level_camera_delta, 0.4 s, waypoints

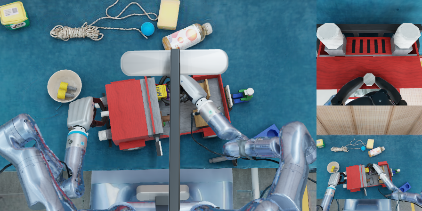R 13 1231 356, -99 1 -14, -14 -1 99, 39, tips -33 96 116, -52 126 135, -53 87 95, -55 85 65, -70 83 53. L -171 1224 282, 76 63 14, -17 -1 98, 16, tips 19 102 111, 43 111 135, 38 76 82, 48 75 63, 62 70 51. Camera 1346, 0 97 25, 100 0 0

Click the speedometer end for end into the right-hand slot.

R503500499500500500506t500500500i500500500 L507500498499502498484t500500500i500500500r500500500l500500500
